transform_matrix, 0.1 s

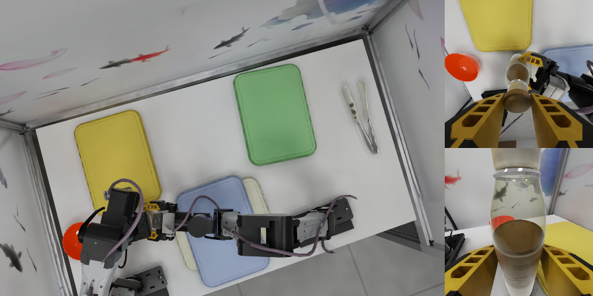R 186 190 107, 38 92 -5, 93 -38 0, 56. L 186 194 218, -2 -1 -100, -9 -100 1, 35. Camera 230 -65 1212, 7 -3 -100, -34 -94 0
right matrix: 0.020 0.926 0.377 0.186 0.044 -0.378 0.925 0.190 0.999 -0.001 -0.049 0.107; gripper: 0.056
left matrix: 0.996 -0.089 -0.020 0.186 -0.089 -0.996 -0.012 0.194 -0.019 0.014 -1.000 0.218; gripper: 0.035

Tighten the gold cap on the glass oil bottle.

right matrix: 0.043 0.935 0.353 0.181 0.115 -0.356 0.928 0.184 0.992 0.001 -0.123 0.078; gripper: 0.015
left matrix: 0.996 -0.085 -0.005 0.187 -0.085 -0.996 -0.024 0.194 -0.003 0.025 -1.000 0.223; gripper: 0.000
